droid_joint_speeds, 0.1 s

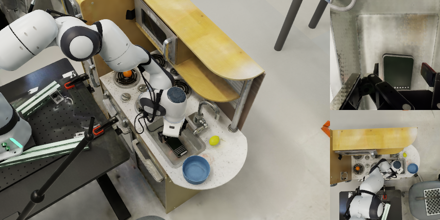R joints 5 75 -25 -88 53 149 35, 578 -207 34, 0 3 -100, 100 7 0, 73. Camera 191 -794 1363, 28 46 -84, 86 -51 0

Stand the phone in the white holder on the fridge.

[-0.02, 0.07, 0.01, 0.07, 0.01, 0.00, 0.01, 0.18]
